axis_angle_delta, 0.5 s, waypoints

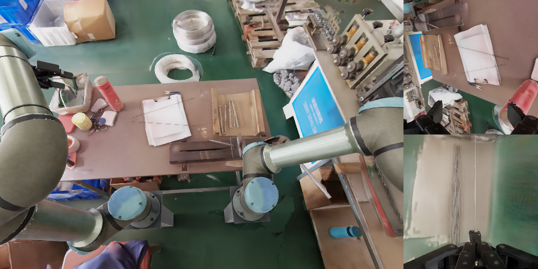R 45 -960 51, 6 0 -100, -6 100 0, 1. L 427 459 381, 26 -66 -70, 11 74 -66, 88. Camera -118 -20 935, 46 -2 -89, -6 -100 0

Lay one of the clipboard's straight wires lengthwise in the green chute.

right position: 0.7 -2.7 -8.0; rotation: 0.40 -0.70 -0.59 1.0; gripper: 0.0
left position: 0.0 0.0 0.0
